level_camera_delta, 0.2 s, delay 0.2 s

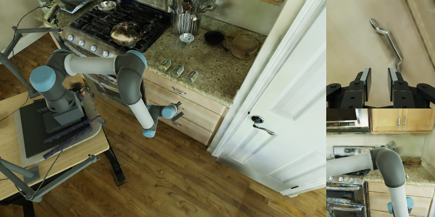R 88 1241 806, 23 73 65, -76 55 -34, 20. Camera 1017, -1 84 53, 100 1 0

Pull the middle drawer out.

R509567512496451468501
